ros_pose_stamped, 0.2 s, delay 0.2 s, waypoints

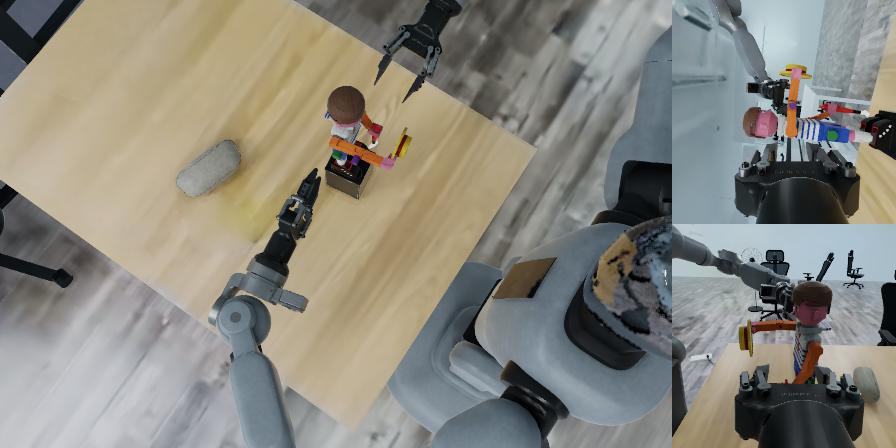R 459 -212 332, 0 93 -38, 100 0 0, 63. L 477 13 326, 15 -99 1, -12 -3 -99, 41. Camera 251 250 1356, 14 -18 -97, -82 -57 -1
right_pose: {position: {x: 0.4589, y: -0.2123, z: 0.3323}, orientation: {x: -0.588, y: -0.587, z: -0.394, w: 0.394}}
right_gripper: {position: 0.0626}
left_pose: {position: {x: 0.4770, y: 0.0127, z: 0.3264}, orientation: {x: -0.096, y: 0.697, z: -0.710, w: 0.009}}
left_gripper: {position: 0.0408}

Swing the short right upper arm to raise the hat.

finished: true
